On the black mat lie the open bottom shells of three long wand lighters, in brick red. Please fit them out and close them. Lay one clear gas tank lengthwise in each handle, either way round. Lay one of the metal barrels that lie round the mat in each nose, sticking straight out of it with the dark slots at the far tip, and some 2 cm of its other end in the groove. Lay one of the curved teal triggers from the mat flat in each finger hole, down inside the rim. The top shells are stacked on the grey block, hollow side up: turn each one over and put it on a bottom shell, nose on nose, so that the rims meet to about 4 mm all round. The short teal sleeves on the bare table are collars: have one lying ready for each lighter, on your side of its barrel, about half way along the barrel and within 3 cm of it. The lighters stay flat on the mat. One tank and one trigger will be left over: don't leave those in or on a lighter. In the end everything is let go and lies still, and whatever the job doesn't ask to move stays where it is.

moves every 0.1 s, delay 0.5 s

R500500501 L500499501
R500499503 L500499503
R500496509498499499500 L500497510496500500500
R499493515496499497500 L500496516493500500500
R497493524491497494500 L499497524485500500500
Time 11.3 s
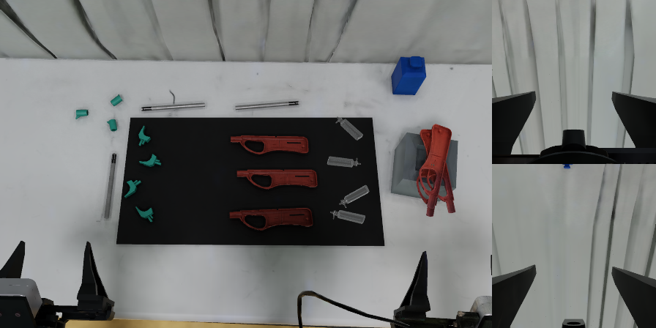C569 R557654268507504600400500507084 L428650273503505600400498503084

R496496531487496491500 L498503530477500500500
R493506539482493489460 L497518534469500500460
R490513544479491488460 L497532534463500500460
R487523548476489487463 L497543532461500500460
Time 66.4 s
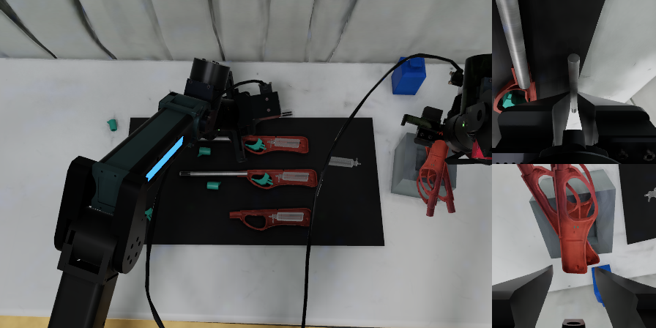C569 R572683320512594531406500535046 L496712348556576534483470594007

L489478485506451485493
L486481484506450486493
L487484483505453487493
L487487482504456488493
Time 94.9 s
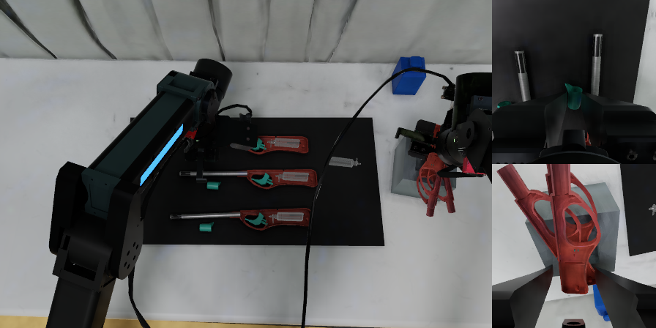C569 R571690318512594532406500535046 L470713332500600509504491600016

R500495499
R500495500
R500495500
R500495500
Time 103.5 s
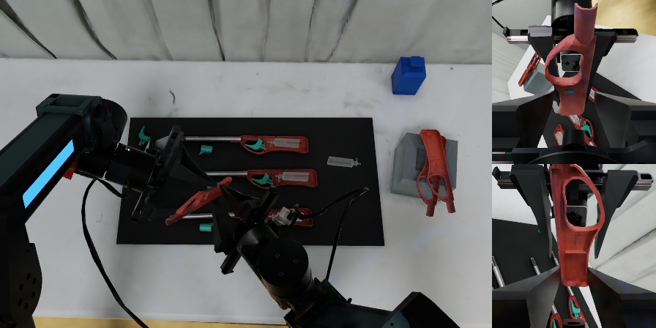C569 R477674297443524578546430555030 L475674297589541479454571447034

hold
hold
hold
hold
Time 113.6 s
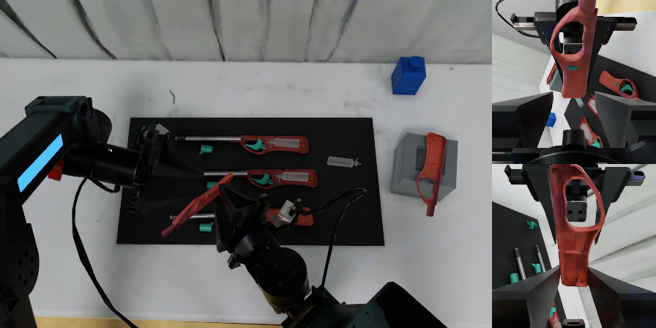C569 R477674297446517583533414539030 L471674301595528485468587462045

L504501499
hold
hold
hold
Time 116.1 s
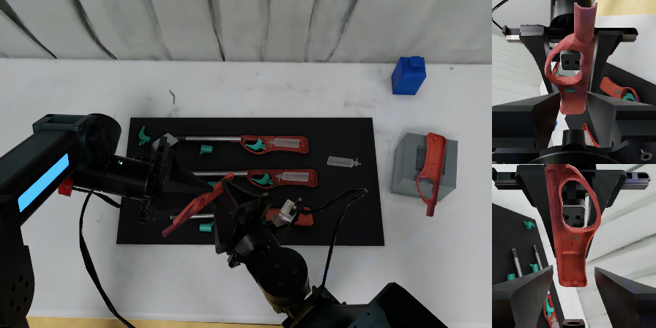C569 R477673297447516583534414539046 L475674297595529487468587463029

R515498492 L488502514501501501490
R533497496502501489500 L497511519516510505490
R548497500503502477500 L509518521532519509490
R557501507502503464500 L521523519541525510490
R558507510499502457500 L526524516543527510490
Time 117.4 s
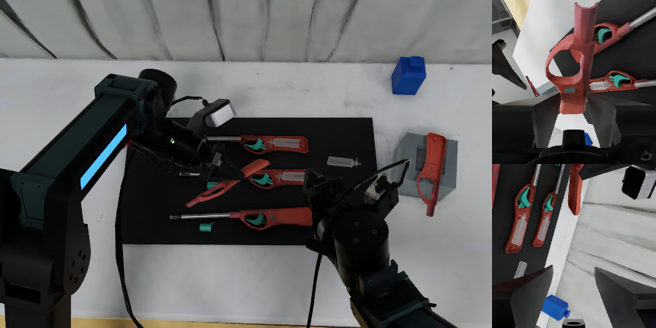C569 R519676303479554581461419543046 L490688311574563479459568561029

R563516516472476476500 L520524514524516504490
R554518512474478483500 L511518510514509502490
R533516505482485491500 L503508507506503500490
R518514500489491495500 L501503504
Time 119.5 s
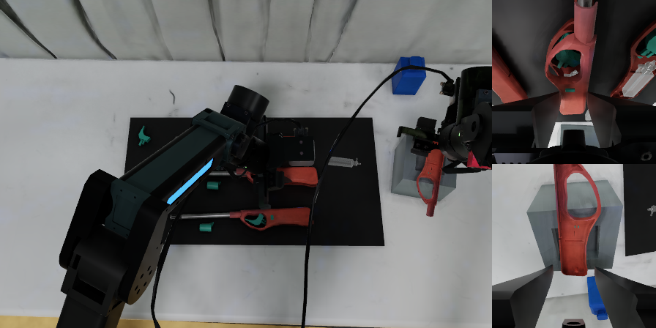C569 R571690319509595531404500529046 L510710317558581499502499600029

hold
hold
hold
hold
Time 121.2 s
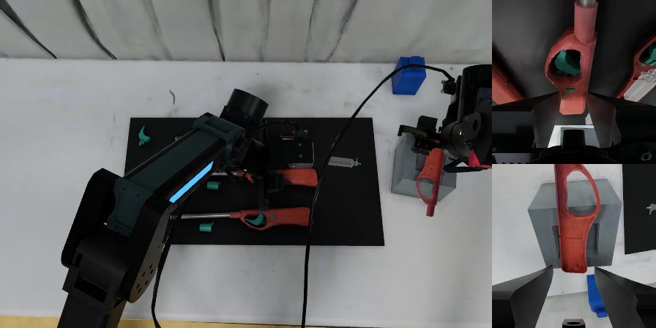C569 R571688320510594532404500529046 L510711317559581499502499600029

hold
hold
hold
R500506501
R500513501
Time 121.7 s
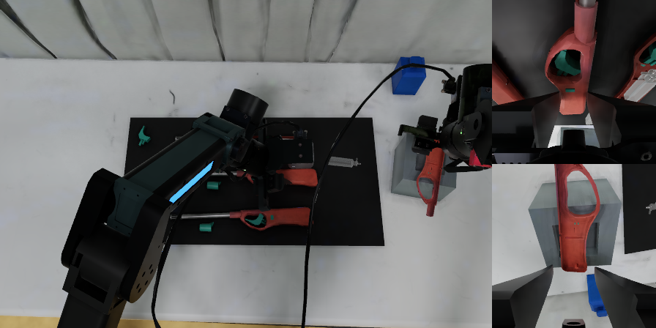C569 R571687320510594532404500529046 L510711317559581499502499600029

R500517501
R500519500500501500500
R500514501
R500509501
R500506500
R500505499
R500505499
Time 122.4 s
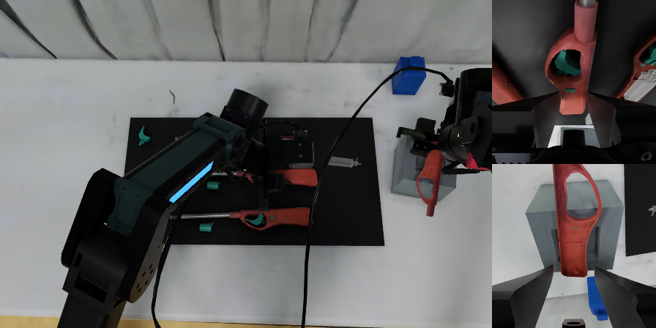C569 R571690320510594532404500529046 L510711317559581499502499600029

R500505499
R500505499
R500504499
hold
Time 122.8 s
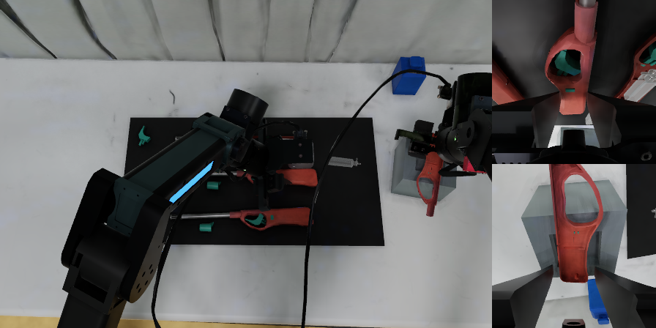C569 R571692320510594533404500529046 L510711317559581499502499600029

hold
hold
hold
R500500500500500500473 L500500500500501499514
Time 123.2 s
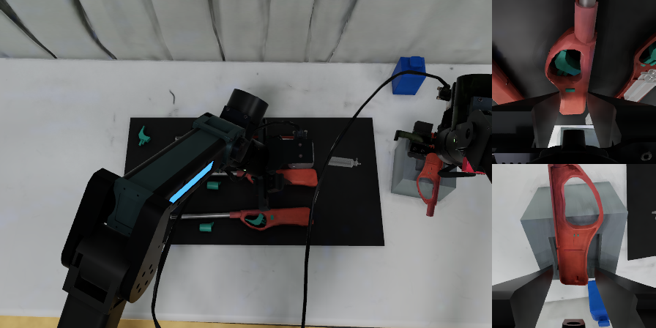C569 R571693320510594533404500529046 L510711317559581499502499600029

R500500500500500500473 L500500500500501499509
R500500500500500500485 L500500500500500500505
R500500500500500500489
R500500500500500500489
R500500500500500500489
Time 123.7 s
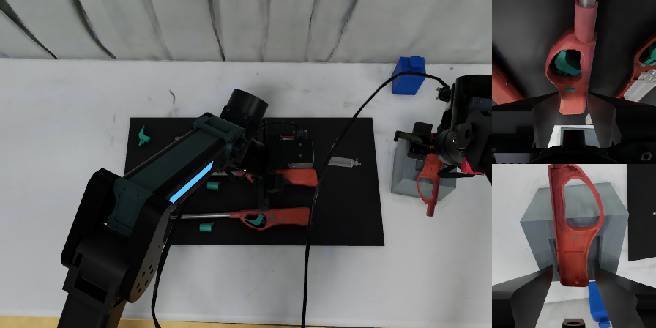C569 R571693320510594532404500530040 L510711317559581499502500600030

R500498500 L500498500
R500496500 L500497500
R497488500 L499489500
R495480500 L498481501
R473471500511509508490 L491470504492488496500
R453467499522518515490 L483464507483477492500
R436471503528524526490 L478465508475468488509
R432476507531526533490 L478469507471465487509
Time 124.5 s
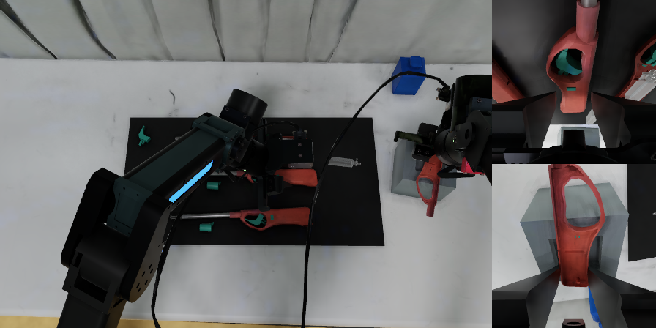C569 R571693320510594532405500530030 L510710317559581498502500600038

R431480507529524540490 L480472505469465486505
R430479507527522544490 L480472507468466485500
R429478508523517548490 L479472508467467484500
R428478508520513550490 L478472508467468484500
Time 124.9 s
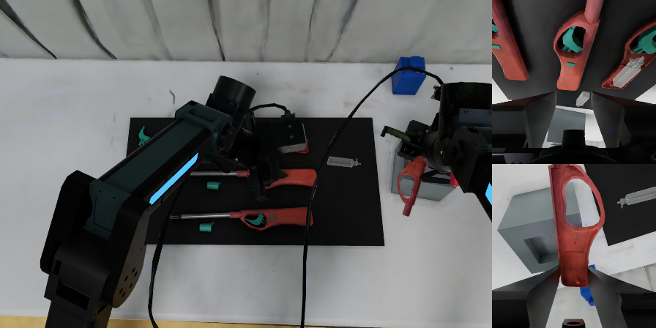C569 R559685318505589545410485541030 L506700319564577500485513598039

R427480507515508552490 L479472508466470484500
R427482505511505554490 L479472509465471484500
R431482506507500550490 L479473507464473484500
R437483507504497546490 L479473506463474483500
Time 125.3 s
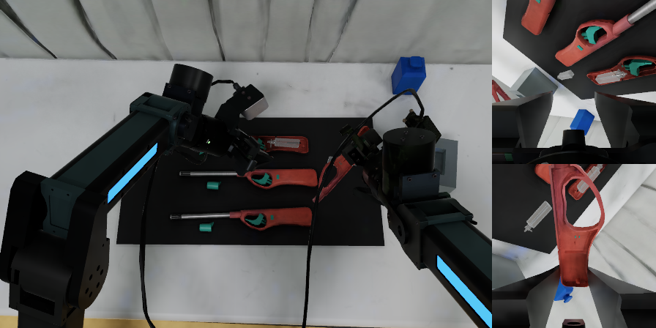C569 R531681318484567572445433550030 L496691323575566503451552570046

R457485508503497531490 L483475504466478484500
R474488507502498517490 L486477503470481486500
R490491505501500507490 L495484500480488491500
R497495502 L500489498489493494500
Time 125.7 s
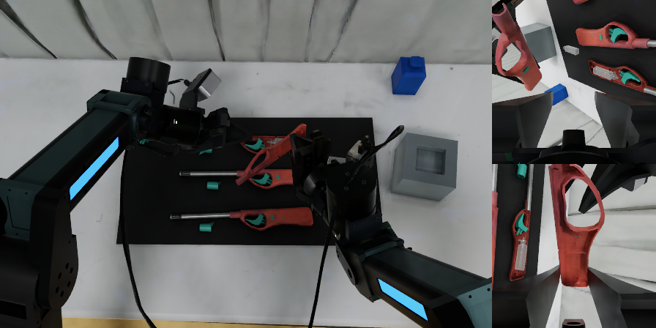C569 R503678319459537583502409541030 L487682326584553507446583518046

R500498501 L502494499496497497500
R500498501 L501495501
R500498501 L501496501
L500496501
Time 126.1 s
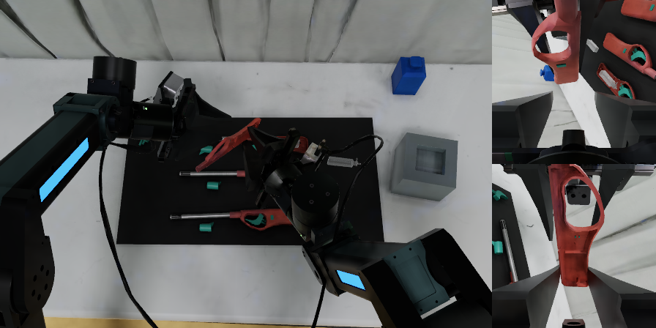C569 R487675322447518583532414540030 L480676327590542512464588469046

L500496501
L500496501
L500497501
hold
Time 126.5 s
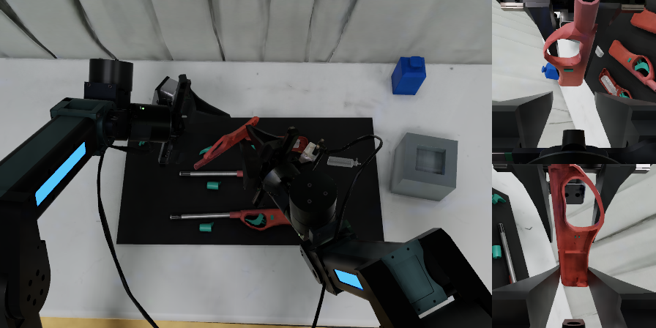C569 R487674322447518583533414540030 L480675326591539513468586461046

hold
hold
L505500496501500501500
L510501492
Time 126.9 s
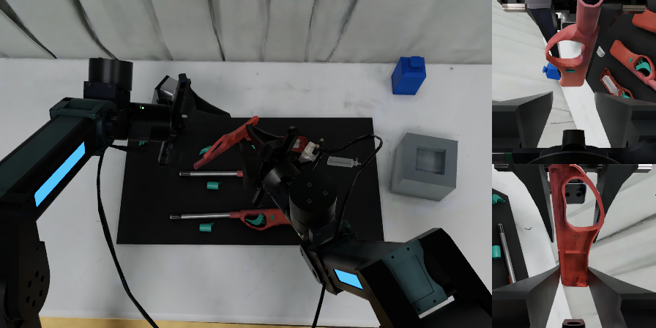C569 R487674322447517583533414540030 L480674326591539513468587461046

L511501492
L511502493500499502500
L507502496
L502501499
hold
L500502501
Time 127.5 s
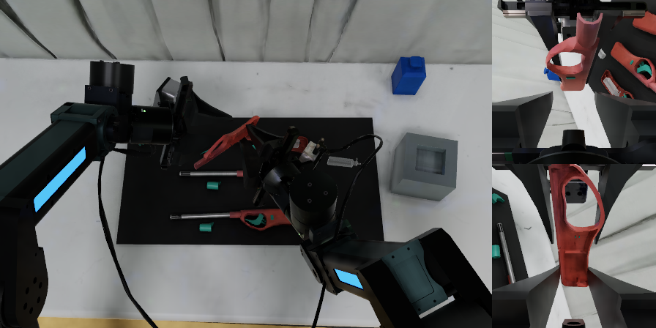C569 R487674322447517583533414539030 L482673324591539513468587462046

L500502501
L499502501
L499502501500500501472
L499501500500500501472
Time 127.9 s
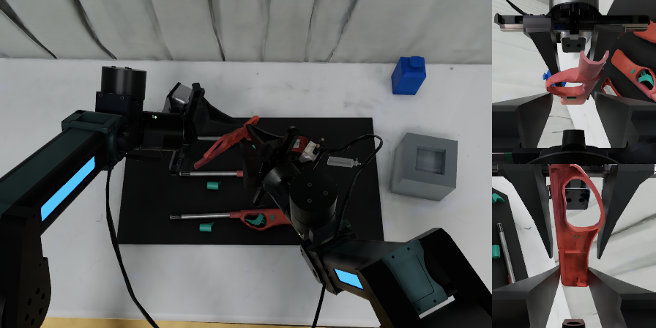C569 R487674322447517583533414539030 L485673322591540513467587462046

L499501500500500500484
L500501500500500500489
L500501500500500500489
L500501500500500500489
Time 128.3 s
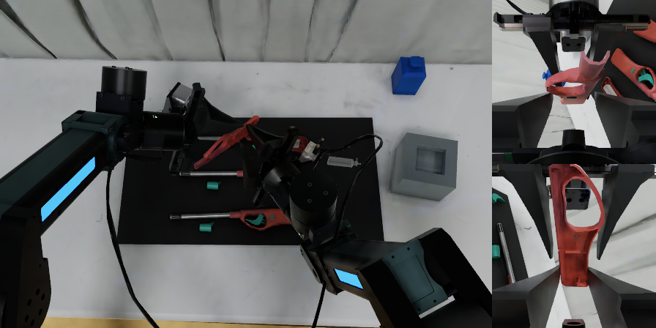C569 R487674322447517583533414539030 L485674322591540513467587462040

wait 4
R500500500500500500517
R500500500500500500517
R500500500500500500512
hold
hold
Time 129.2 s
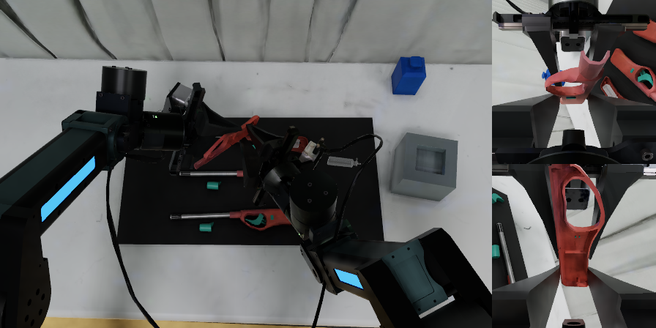C569 R487674322447517583533414539030 L485674322590540513467586462030

hold
hold
R501500498 L498500502
R502500497 L497500503
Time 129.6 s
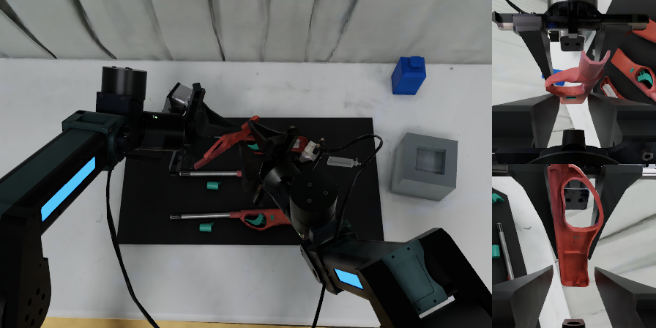C569 R487674322447517583533414539046 L485674322590541513467586462030

R509499493 L493502509502501501490
R515499489 L490504514505503501490
R533495483501500500537 L496512514519511505490
R546492478501499500537 L505518512531519508490
R562488478502499500523 L513522510539524510490
R568487476502498499505 L517524509542526511490
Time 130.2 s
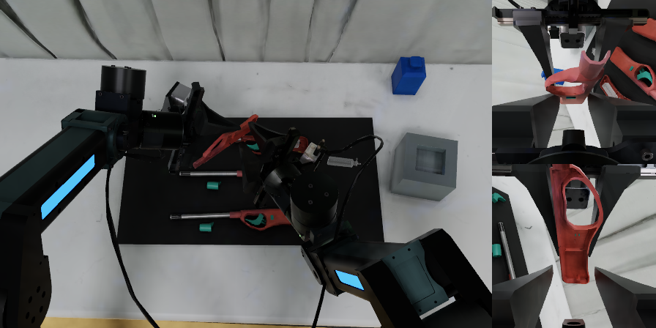C569 R488674321447518583533414539046 L485674323590541514466587463030

R571486477 L519525508543528511490
R570486478 L520526507543529511490
R570490478500497499500 L521528506543530510490
R570493477499497499500 L521529506542531509490
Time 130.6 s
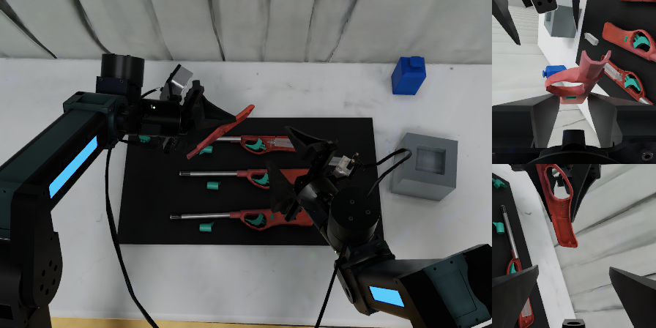C569 R507672314448518584534415539082 L484680331589544511455589500030

R563498479499497499500 L521530506541532508490
R556501481499497499500 L522530505540533508490
R534505488500496499500 L521530504536531507490
R516509492500497499500 L519530502533529506490
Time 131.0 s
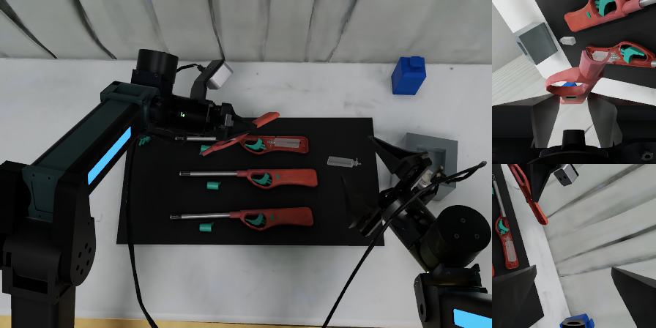C569 R533666307449516585535414537083 L493688333586551505455571554030

R502508496500497499500 L512524500521520503490
R500503498 L506519499512512502490
L502509499504505500490
L501503498
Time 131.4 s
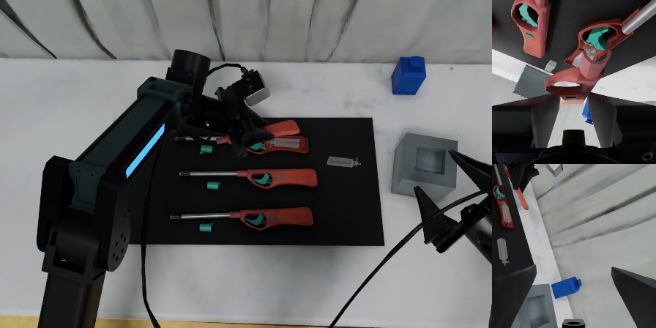C569 R559665301450517585535414538083 L502699335582558500481527594030

L501500497
L501499497
L501499497
L501499498
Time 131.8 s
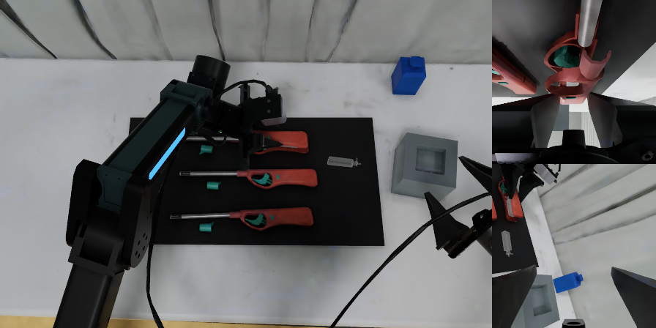C569 R561667299448517584534414539083 L506708335579562497503500600030

L502499498
L502499498
L501500498
hold
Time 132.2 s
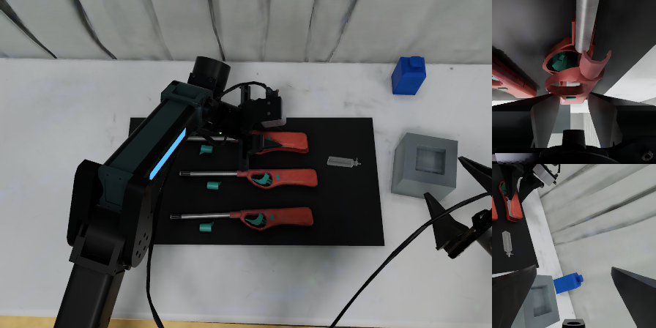C569 R561667299448517583533414539083 L506708335578562497504499600030

hold
hold
hold
L501504500500500499490
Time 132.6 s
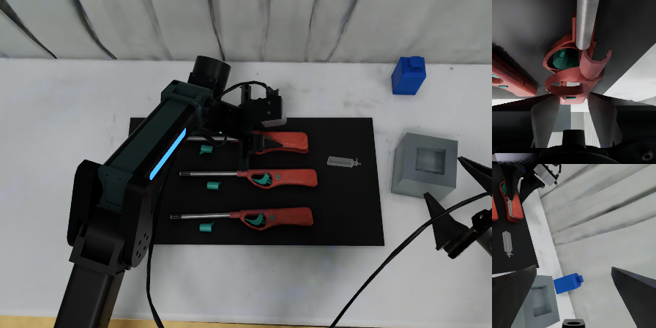C569 R561667299447517583533414539083 L506708335579561497505500600030

L501507500500499498490
L501508500
L501507502501500498490
L501503502
L500502502
L499501502
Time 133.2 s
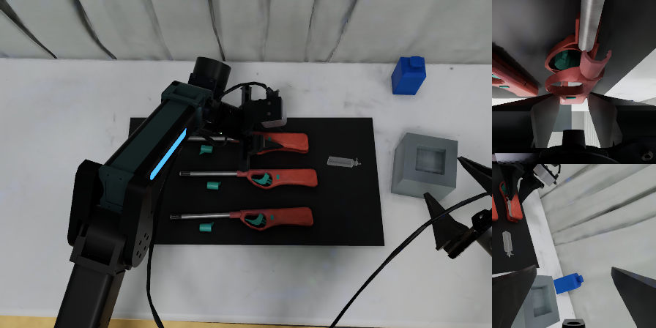C569 R561667299447517583533414539083 L506709334580560496504501600030

L499501502
L499501502
L499501502
L499501502
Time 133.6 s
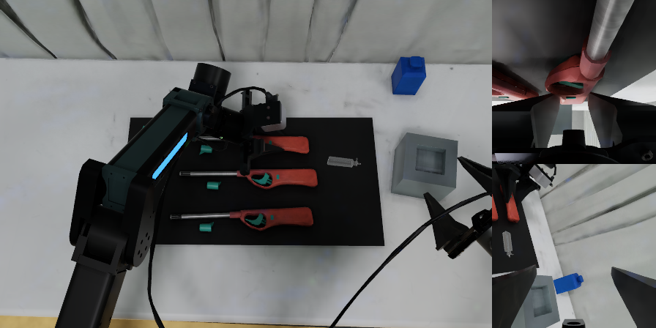C569 R561667299447517583533414539083 L507711334581559496504501600030

L499501502
L499501501
hold
L499500500500499501514
L499500500500499501509
L499500501500499501505
L500497501
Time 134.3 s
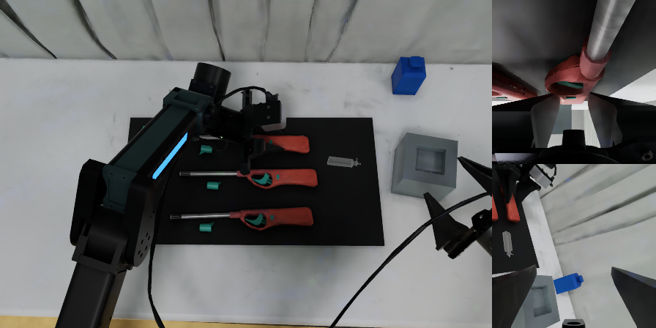C569 R561667299447517583533414539083 L507711335581559496504500600030

L501496501
L501497501
L501496500
L501494500
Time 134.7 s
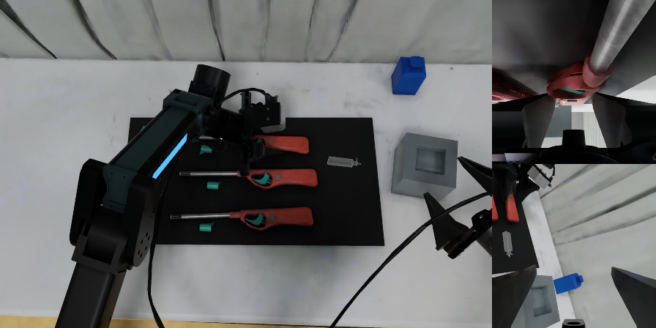C569 R561667299447517583533414539083 L506712335580560497504500600039

L499487499
L496481498
L480469490499497503540
L464461482498494507540
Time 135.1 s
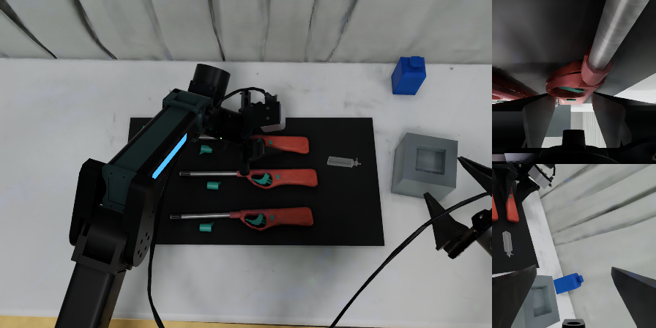C569 R561667299447517583533414539083 L506712335580560497503500600039

L447458478498490512531
L438460474497487515512
L433466470496486516500
L433468468495486516500
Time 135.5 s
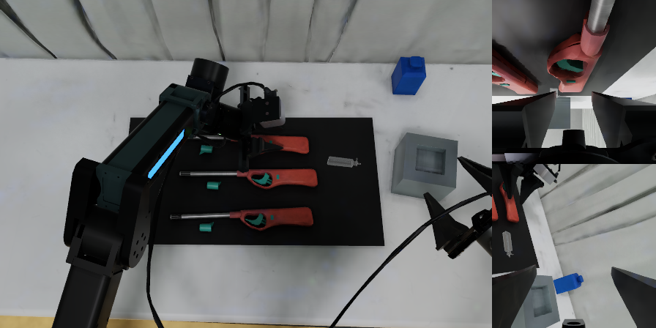C569 R561667299447517583533414539083 L504704333580560497502502600052

L432471467495486516500
L430472466494486516500
L429473465494486516500
L429475463494487516500
